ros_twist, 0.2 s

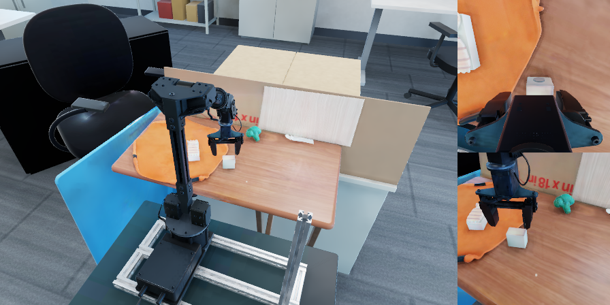R 260 15 63, 1 -1 -100, 41 -91 1, 52. Camera -369 -241 614, 72 28 -64, 37 -93 0

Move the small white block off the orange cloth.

twist: {linear: {x: -0.001, y: -0.002, z: -0.001}, angular: {x: 0.00, y: 0.00, z: 0.00}}
gripper: {position: 0.052}
